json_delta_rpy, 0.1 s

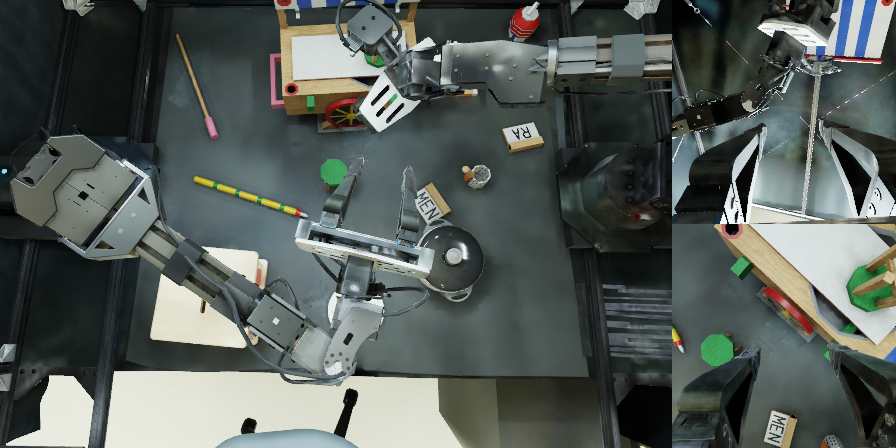R 118 -25 164, 31 36 -88, 76 -66 0, 59. L -63 -20 331, 97 -22 -5, 22 97 -6, 46. Camera -239 26 818, 22 1 -97, 2 -100 -1

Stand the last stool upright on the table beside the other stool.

{"right": {"position": {"x": 7.9, "y": -3.1, "z": 6.9}, "rotation": {"roll": 0.0, "pitch": -0.2, "yaw": -3.9}, "grip": 1.00}, "left": {"grip": 0.78}}
